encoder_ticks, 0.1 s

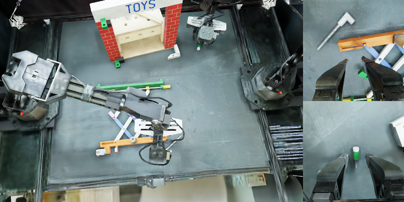R joints -51 10 28 17 60 -132, 217 -228 38, -26 10 -96, 31 95 1, 32. L joints -17 34 -17 -3 72 79, -151 -15 58, -6 0 -100, 10 100 0, 23. Camera -290 14 818, 32 -2 -95, -8 -100 -1
1465,2167,2365,2239,2736,547,32,1859,2435,1855,2009,2864,2948,23

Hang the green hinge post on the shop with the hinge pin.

1541,2110,2418,2130,2652,673,36,1891,2366,1919,2002,2824,2848,24
